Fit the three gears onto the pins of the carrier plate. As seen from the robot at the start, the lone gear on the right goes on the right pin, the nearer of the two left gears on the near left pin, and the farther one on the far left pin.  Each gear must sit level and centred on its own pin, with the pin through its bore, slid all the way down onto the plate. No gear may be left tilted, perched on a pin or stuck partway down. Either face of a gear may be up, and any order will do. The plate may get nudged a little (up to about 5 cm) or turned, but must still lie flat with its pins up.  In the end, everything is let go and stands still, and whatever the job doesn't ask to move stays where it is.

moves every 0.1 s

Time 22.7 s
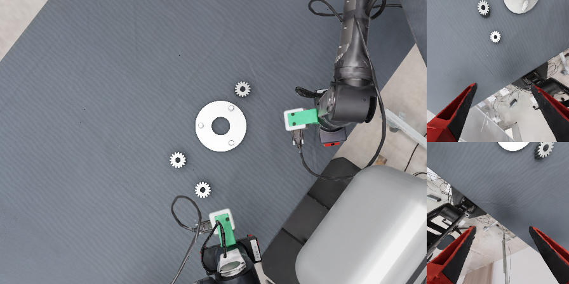C587 R562710269508600498488503599088 L509706203496600509596502526088

L498505504503501500500
L494510508506503501500
L489526516511505501476
L486538521514506501476
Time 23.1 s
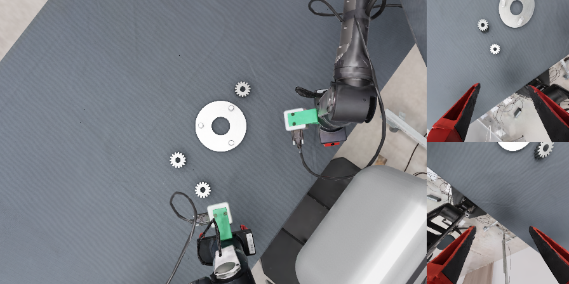C587 R562710269508600498488503599088 L505711210494597523598501519072

L485551523515507499487
L483558525517507499500
L482561523517505498500
L482560518516505498500
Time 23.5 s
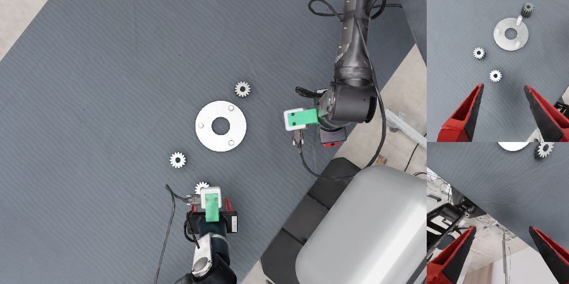C587 R562710269508600498488503599088 L499729225498586552600500503065

L484552512513505499500
L486544508511504499500
L490530504506502499500
L492521501502500500500
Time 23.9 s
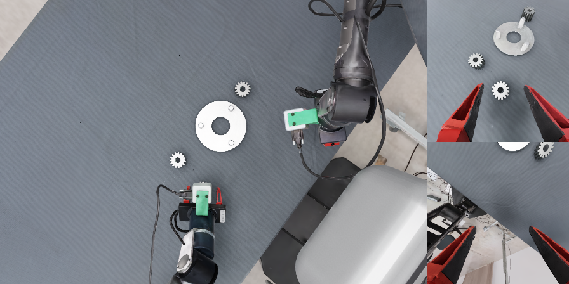C587 R562710269508600498488503599088 L495742230503577564600498497065

L495510501
L497504500
L498501500
L498501500
L497501500
L497501500
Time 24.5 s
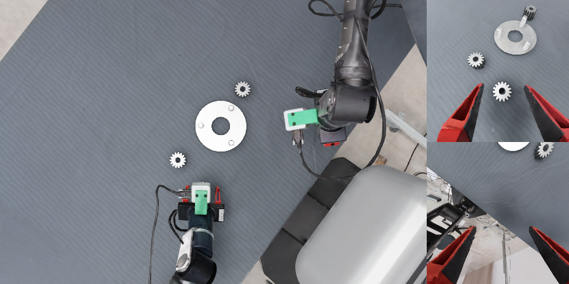C587 R562710269508600498488503599088 L494744230503577564600499497065

L498500500
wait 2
R495504503500499503500 L500504500
R490508506499499505500 L500509500
R480517514498498510500 L501520500
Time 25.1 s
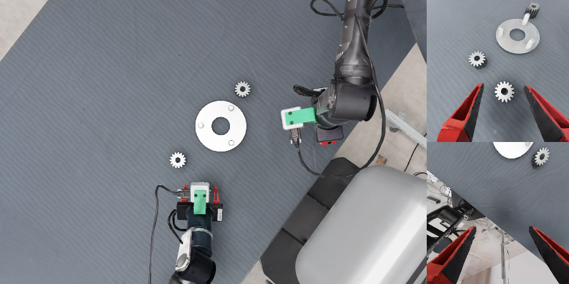C587 R558712271501600498484502599088 L493746230501576564600500498065

R472526521497498514500 L502527499
R465534527496499517476 L504528498
R462538530495498519476 L505523499
R461540532495498520486 L505516500
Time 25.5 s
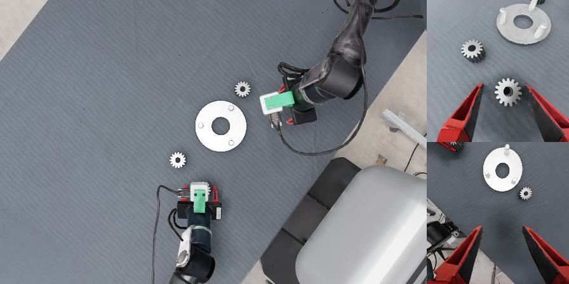C587 R543722279477597492476502597066 L493754230501577564600500498065

R462541533495498520500 L503511500
R464540531495498519500 L503506500500500499460
R466539530495499519500 L502503500500500500460
R473533525496499516500 L502501500500500500460
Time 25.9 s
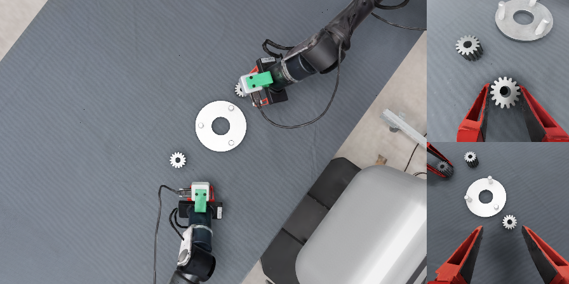C587 R523737291446583483470500595064 L493757230502577564600500498042

R480528521497499512500 L501500500500500500460
R487519513498499507500 L501500500500500499460
R493513508499500503500 L501500500500500499460
R497506503 L501494500
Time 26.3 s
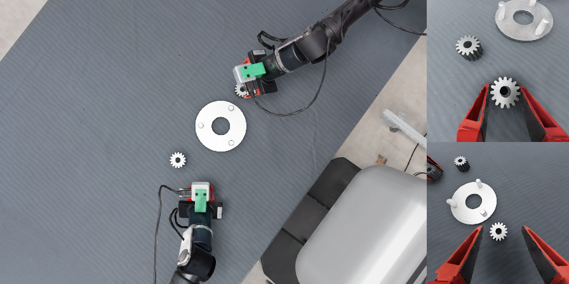C587 R518743296439577480469500595064 L493757230501577564600500498042

R499503501 L500488500
L500473501
L500458505
L505458518503501501490
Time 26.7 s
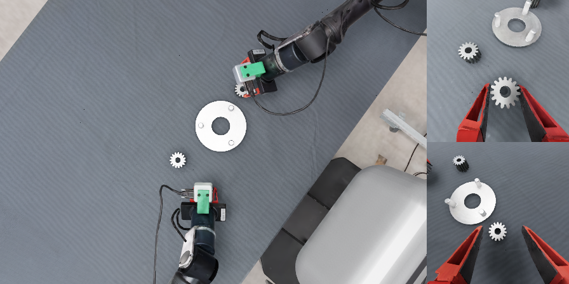C587 R518744297439577480469500595064 L495749229502578562600498499042

L509468527502501502490
L522481542
L535487555503503500490
L540491559504504499490
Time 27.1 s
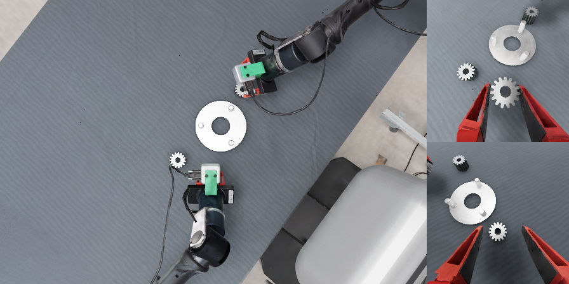C587 R518744297439577480469500595064 L501745242500579561600500500042

L541491558504504499490
L533495548503503500490
L528498539503503500490
L518503524
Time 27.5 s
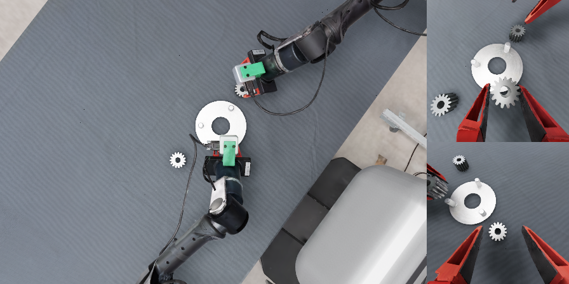C587 R518744297439577480469500595064 L510746258501578563600500498042

L511506512
L505503505
L502500502
L502497503
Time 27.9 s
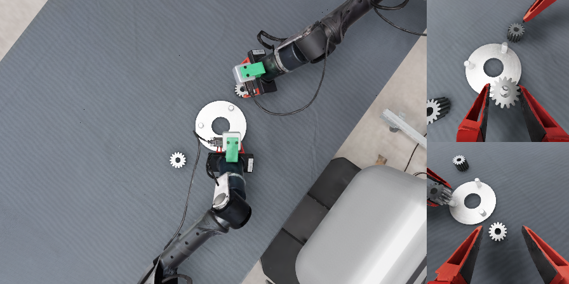C587 R518744297439577480469500595064 L512748259501578562600499499042

L502497503
L501496503
L501496503
L500497502
L500497502
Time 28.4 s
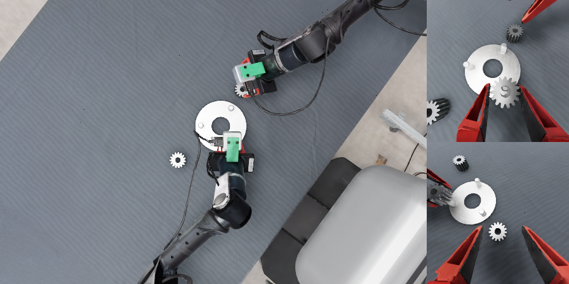C587 R518744297439577480469500595064 L512748259502578563600499498042

L500498501
L500498501
hold
hold
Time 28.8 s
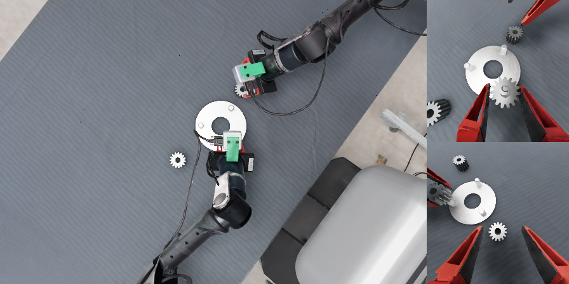C587 R518744297439577480469500595064 L512747260502577564600499498042

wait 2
L502501499
L504501499
L504502500
L503504501
L501504500
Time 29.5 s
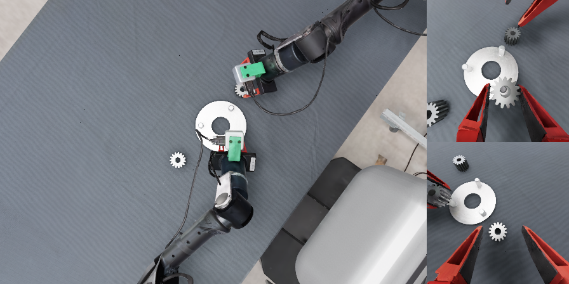C587 R518744297439577480469500595064 L513747260502577564600499497042

L500505500
L500504499
L500503499
L500502499
L500502499
L500502499
hold
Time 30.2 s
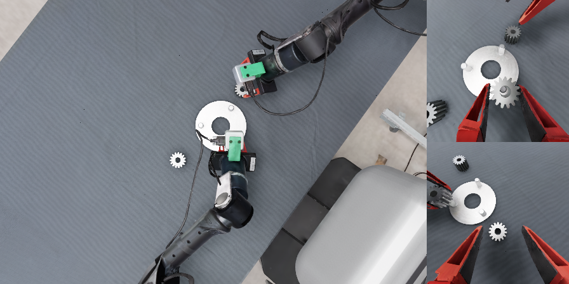C587 R518744297439577480469500595064 L513748260502577564600499498042

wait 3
L499502500
L499503501
L500504501
L501504500
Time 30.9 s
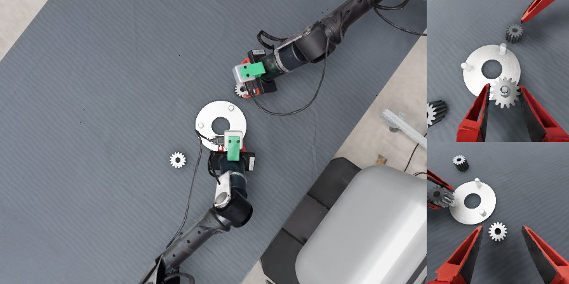C587 R518744297439577480469500595064 L512749260502577564600500498042

L501505500
L501506500
L501504499
L501503498
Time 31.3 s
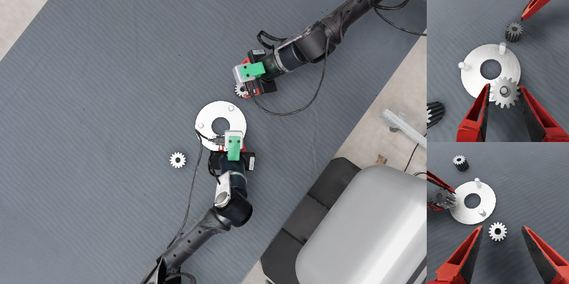C587 R518744297439577480469500595064 L513750260502577564600499498042

hold
hold
hold
R500505499 L500504499
R499509496 L500508499
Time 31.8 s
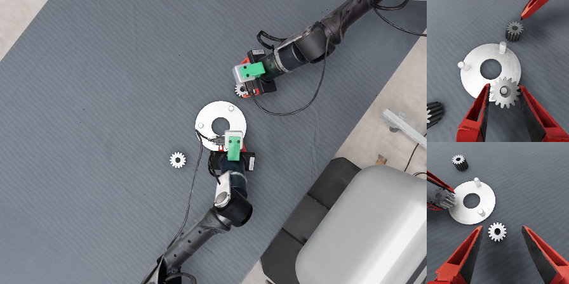C587 R518745297439577481469499595064 L513751260502577564600500498042

R499520493 L500510500
R498528490 L500510500
R500529492 L501509499
R501525494 L501506500
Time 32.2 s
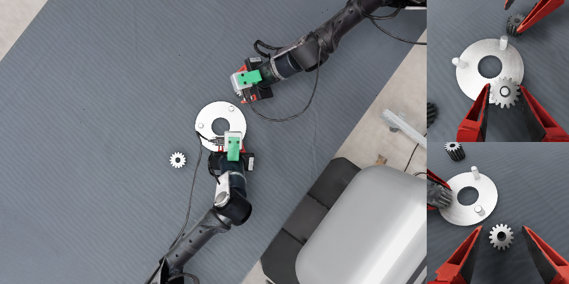C587 R517754294439577481469499595064 L513755260502577563600500498042

R501517498 L501503500500500500523
R501512499 L501501500500500500523
R500505499500500500460 L501501500500500500519
R500502499500500500460
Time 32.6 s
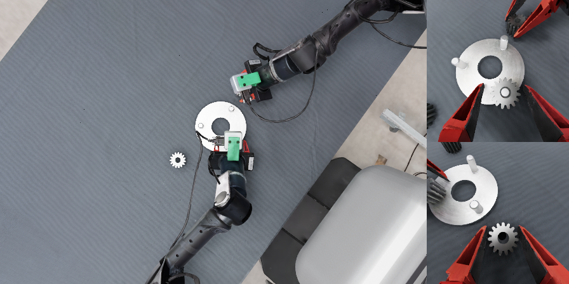C587 R517758294439577481469499595046 L512755260501577564600500498063

R500500499500500500460
R500500499500500500460
R500500499500499500460
R500500500500499500460
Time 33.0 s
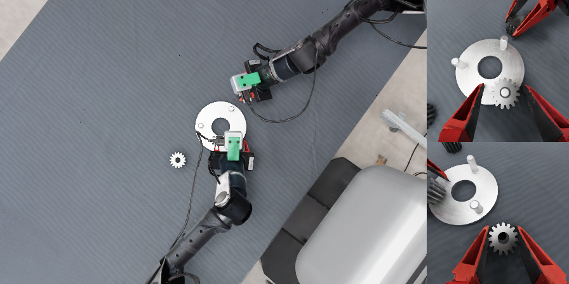C587 R517758294439577481469499595042 L513755260501577564600500498063

L500494500
L499488500
L498474500
L495464500
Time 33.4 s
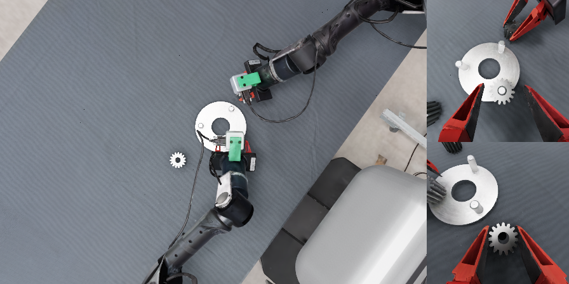C587 R517758294439577480468499595042 L514749260502577564600499497063

R500493500 L480469497
R500486500 L466479494
R500472499 L448490486
R497457498 L437496482
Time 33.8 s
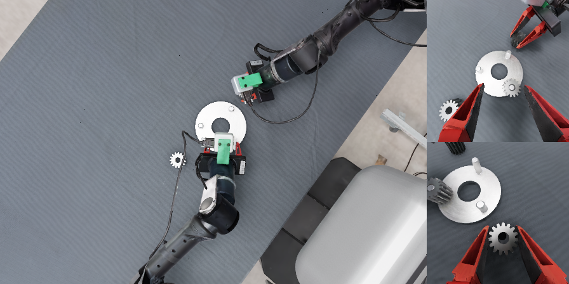C587 R519754293441578480468501595042 L504741258505576565600498494063

R487459488 L432500480499496501500
R481471478 L432501479499496501500
R479488469 L443504482499497502500
R479496464499498502490 L453508485499496502500
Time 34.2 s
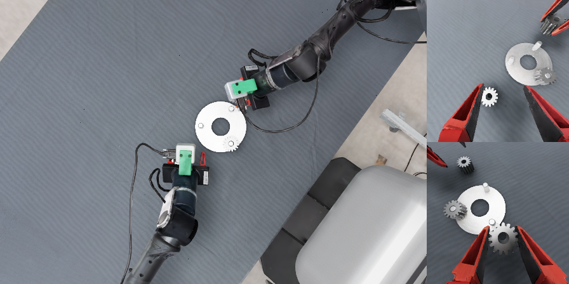C587 R513746286440578482470500596042 L483743252503576565600500495063

R486504477 L469508489499497500500
R494508487 L481507492
R498506496 L490503496
L495502498
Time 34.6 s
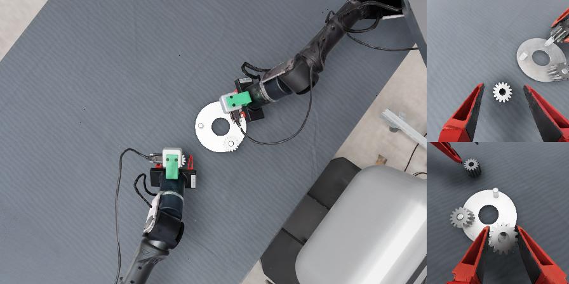C587 R511748280440578480469501595042 L478744250502576564600500497063

R498497500 L498501499
R498497500 L498500499
R499497500
R499497500
R499497499
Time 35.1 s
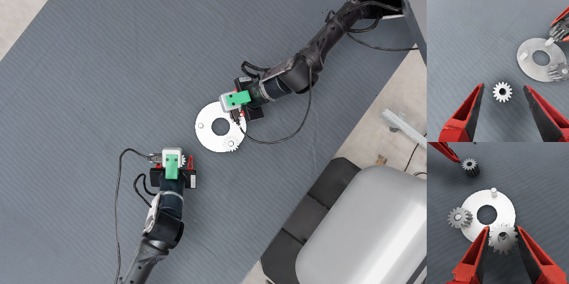C587 R511749281440578480469500595042 L477745250503577564600499497063

R499498500
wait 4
R499500500
R499501499
R500502499
R500503500
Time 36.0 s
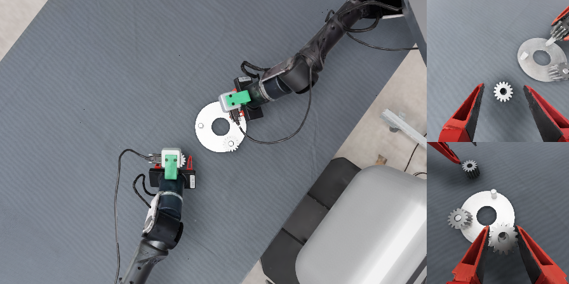C587 R510748281439577481469500595042 L477744250502577564600499497063

R501503500
R501503500
R502503499
R502503499
R501502499
